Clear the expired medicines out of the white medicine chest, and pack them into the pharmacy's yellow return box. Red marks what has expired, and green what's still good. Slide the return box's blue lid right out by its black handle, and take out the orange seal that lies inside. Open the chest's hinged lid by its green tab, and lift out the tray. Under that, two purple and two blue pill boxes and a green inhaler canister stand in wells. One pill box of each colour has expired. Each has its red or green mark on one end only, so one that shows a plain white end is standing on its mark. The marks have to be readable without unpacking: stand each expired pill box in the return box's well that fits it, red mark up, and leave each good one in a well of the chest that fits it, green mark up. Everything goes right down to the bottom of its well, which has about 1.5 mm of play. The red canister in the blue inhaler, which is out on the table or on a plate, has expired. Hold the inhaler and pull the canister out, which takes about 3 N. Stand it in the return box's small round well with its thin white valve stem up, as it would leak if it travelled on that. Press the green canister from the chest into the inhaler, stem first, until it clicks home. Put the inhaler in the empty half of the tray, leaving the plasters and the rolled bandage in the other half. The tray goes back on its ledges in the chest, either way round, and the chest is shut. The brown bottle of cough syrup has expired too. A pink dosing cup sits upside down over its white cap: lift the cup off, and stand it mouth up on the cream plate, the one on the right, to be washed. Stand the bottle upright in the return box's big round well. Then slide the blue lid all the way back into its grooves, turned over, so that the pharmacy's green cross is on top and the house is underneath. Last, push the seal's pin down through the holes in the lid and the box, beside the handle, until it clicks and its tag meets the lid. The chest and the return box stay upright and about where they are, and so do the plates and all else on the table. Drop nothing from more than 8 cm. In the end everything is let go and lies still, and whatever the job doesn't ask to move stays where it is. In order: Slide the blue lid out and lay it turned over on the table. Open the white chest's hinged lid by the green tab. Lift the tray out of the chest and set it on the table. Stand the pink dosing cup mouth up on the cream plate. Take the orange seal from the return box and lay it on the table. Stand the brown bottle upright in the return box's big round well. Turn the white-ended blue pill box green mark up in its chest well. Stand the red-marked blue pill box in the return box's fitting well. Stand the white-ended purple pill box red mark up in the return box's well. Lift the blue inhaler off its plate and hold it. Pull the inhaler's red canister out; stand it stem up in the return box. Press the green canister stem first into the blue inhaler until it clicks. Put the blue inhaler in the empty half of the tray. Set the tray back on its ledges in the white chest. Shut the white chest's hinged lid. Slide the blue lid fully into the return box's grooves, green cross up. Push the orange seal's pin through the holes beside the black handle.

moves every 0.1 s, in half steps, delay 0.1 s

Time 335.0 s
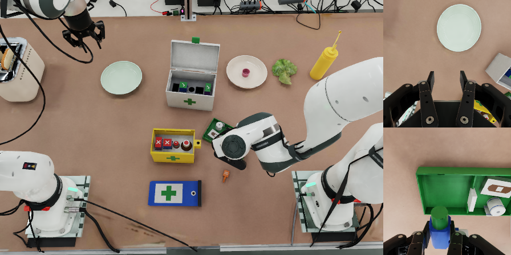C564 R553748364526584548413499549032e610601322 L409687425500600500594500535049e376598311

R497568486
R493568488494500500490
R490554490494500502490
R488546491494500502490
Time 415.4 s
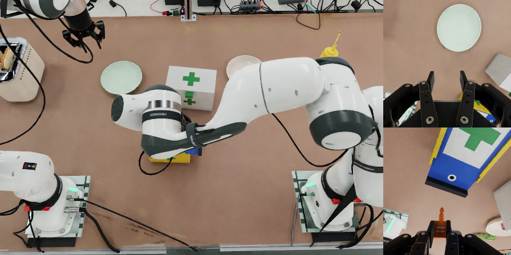C564 R504715353562576520467503594022e573625328 L409687425500600500594500535049e376598311

R466544504513504489490
R478540503508502492490
R484534499504500494490
R488532497502498494490
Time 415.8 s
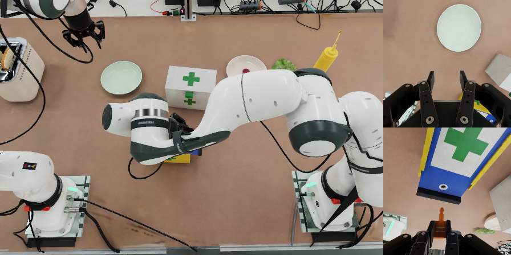C564 R502719354564574520469501595021e568631328 L409687425500600500594500535049e376598311

R488534495502498494490
R488538495502498494490
R488542495502498494490
R486538495
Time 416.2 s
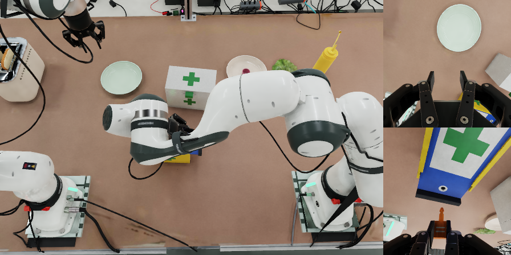C564 R503721354565573520470501595021e567632328 L409687425500600500594500535049e376598311

R484532495
R484528495
R484524495
R484524495
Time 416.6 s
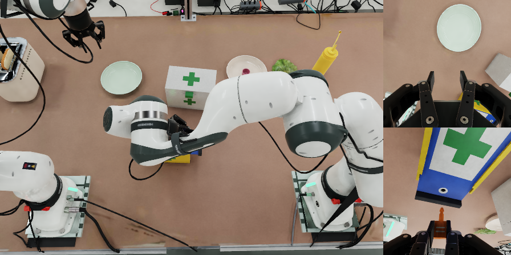C564 R503722354566573520470501595021e566633328 L409687425500600500594500535049e376598311

R484524495
R486522495
R490518498
R494508502
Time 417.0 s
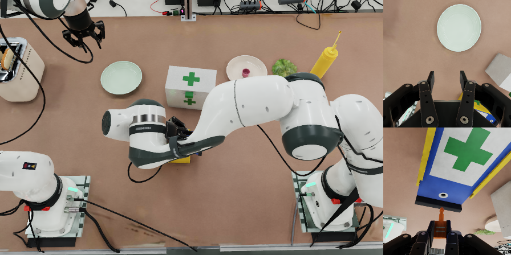C564 R501725353566572522469500595021e564635327 L409687425500600500594500535049e376598311

hold
R504492502
R506490500
R506492500
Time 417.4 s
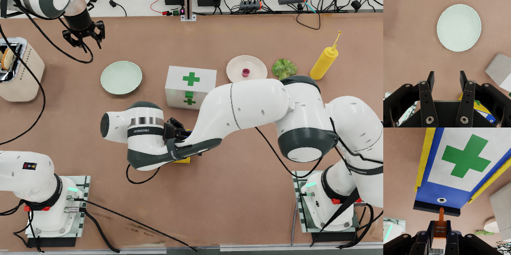C564 R500726353566572522469500595021e563637327 L409687425500600500594500535049e376598311

R506494498
R506496498
R506496498
R504496498
R504496498
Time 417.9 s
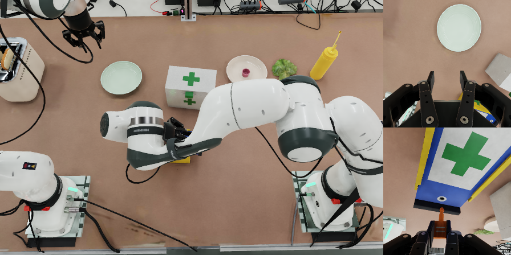C564 R500725353566572522469500595021e563637327 L409687425500600500594500535049e376598311

R504498498
R504500498
R506502498
R506502498
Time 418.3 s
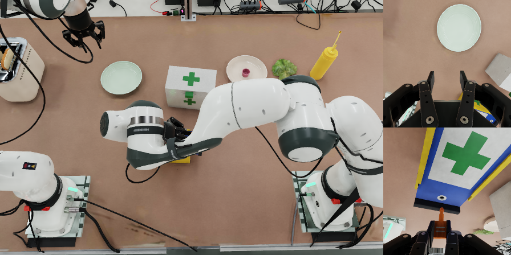C564 R500725353566572522468500595021e564636327 L409687425500600500594500535049e376598311

R504502498
hold
hold
hold
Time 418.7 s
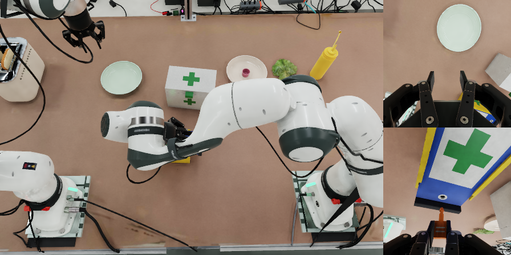C564 R501725353567571522468501595021e564636327 L409687425500600500594500535049e376598311

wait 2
R498506500500500500490
R498510498500500496490
R498516498
R498520500
R496526500
R496524500
